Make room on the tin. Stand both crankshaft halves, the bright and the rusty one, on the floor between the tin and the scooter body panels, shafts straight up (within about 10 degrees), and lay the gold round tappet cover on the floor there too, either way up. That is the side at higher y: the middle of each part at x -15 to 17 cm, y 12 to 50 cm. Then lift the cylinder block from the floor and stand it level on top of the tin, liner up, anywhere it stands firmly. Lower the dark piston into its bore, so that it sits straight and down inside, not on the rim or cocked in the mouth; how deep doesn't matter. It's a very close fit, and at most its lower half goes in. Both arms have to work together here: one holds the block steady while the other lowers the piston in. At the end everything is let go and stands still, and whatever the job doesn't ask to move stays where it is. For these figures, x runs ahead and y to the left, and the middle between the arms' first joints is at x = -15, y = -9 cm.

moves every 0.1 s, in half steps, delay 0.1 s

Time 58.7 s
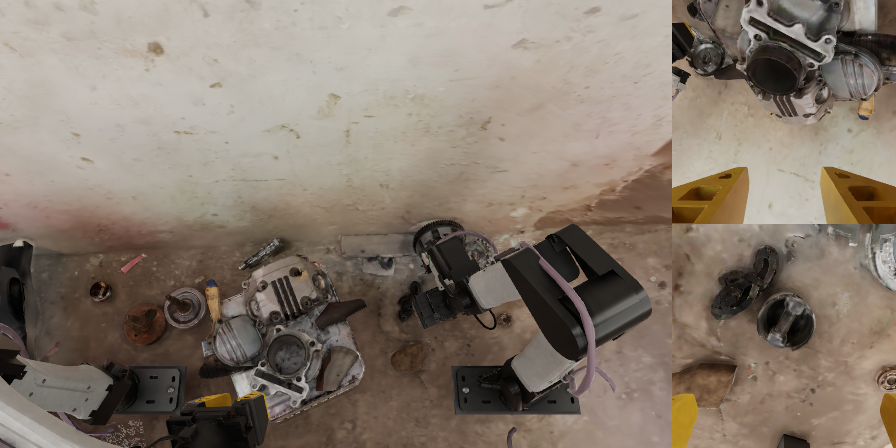C569 R556752302498599511595499531093 L469675251522582553403522506035

R500520516498528504500 L541554432514556540500
R494508518502518504500 L534560461511546531500
R490500523506512505500 L528562483508536525500
R487494527508508505500 L520554500508524519500
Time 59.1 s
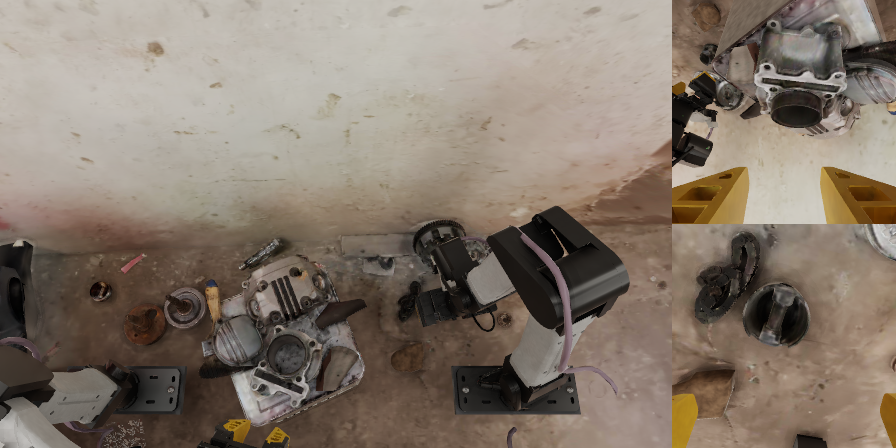C569 R557755301498600508598500522093 L475682244523582553405507530035

R490494525506506505500 L522548506508514517500
R490496523506504503500 L518534506507506513500
R490496523506504503500 L511526507505502509500
R492496519504504502500 L506518503503502506500
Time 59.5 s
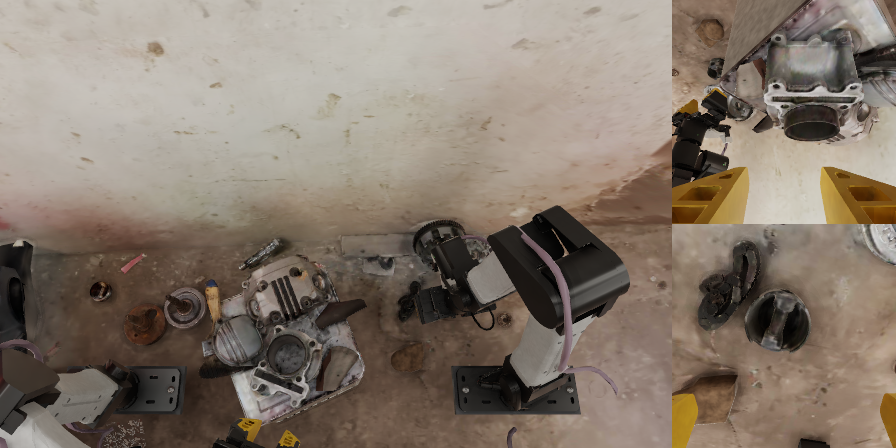C569 R557755302498600509598500520093 L477686244522582553407502536035

R495498512 L506518503503500506500
R497498506 L504516504
L504516502
L504514502
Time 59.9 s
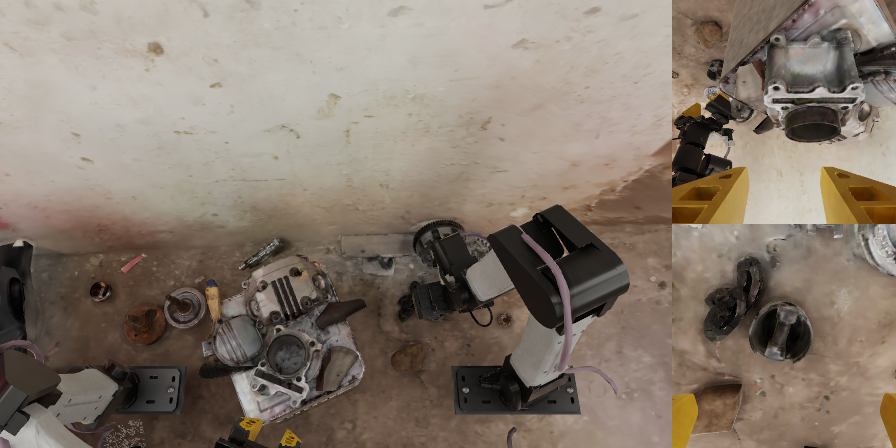C569 R556755304497599511598501519093 L477687244521582554407500536035

L504508500
L502504500
hold
hold
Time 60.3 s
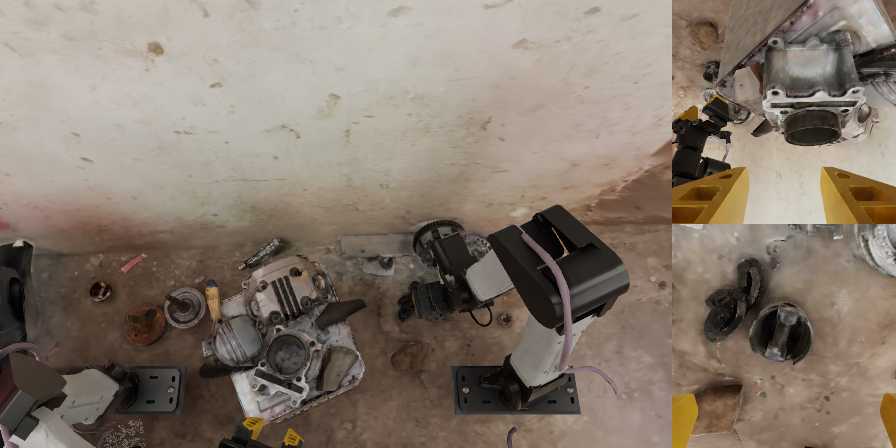C569 R556755304497599511598501519093 L477688244520582554407499536035

hold
R492496495 L502506502
R483492490500504500500 L506512505
R486516483 L509530511
R488542479504504500500 L510544517
R500570476 L510554523502498502500
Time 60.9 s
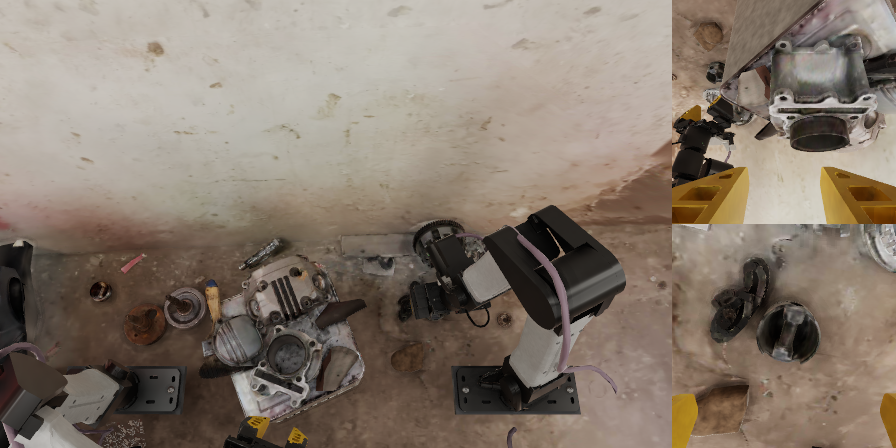C569 R553756305494599515599503516093 L479692245521582553406501535035

R514586463491500493500 L508556525
R512584475493500493500 L507554527
R505578490 L507554527504500504500
R500564504 L507548527504500504500
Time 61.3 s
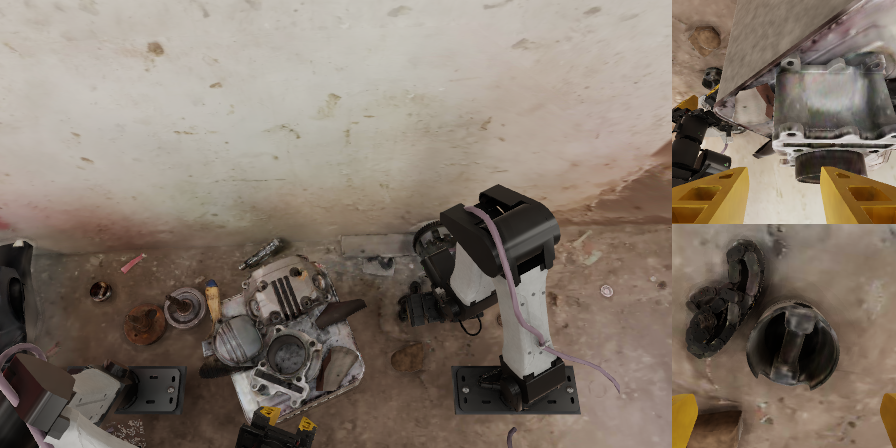C569 R554771302496599511599502515093 L482702249520582553406502533035

R500554504 L505542527504502504500
R497536508 L504532524504502504500
R497524512 L502526520504502504500
R497512510 L501518514
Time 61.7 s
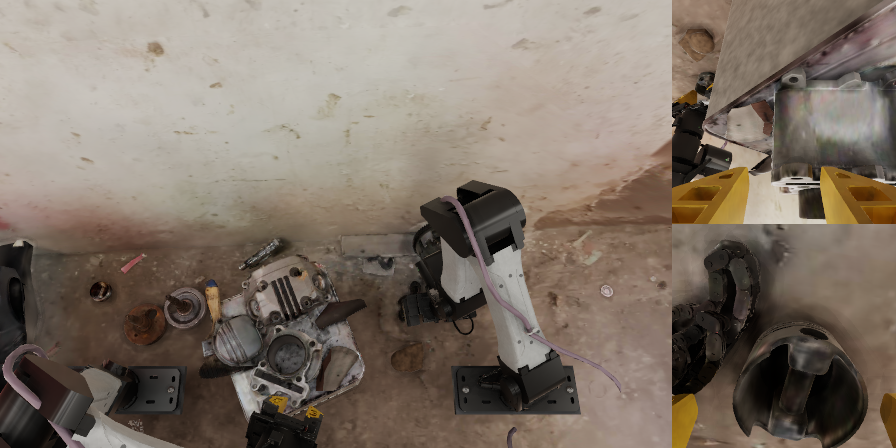C569 R553778304496599511599502515093 L484709253519582553406501533035

R502506502 L497512510
R502504498 L497506508
L497502506
L497502506
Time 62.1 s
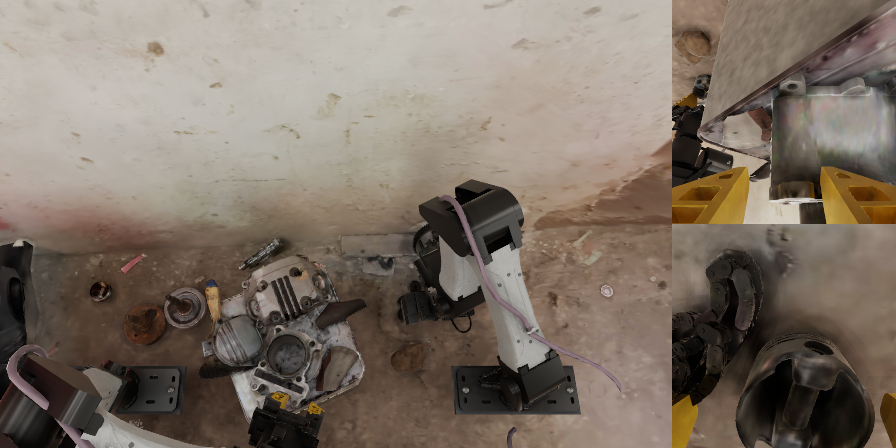C569 R553779304496599511599502515093 L484710253519583553406500534035

R502504498 L497502506
R502502498 L497502506
L497500506
L499500506
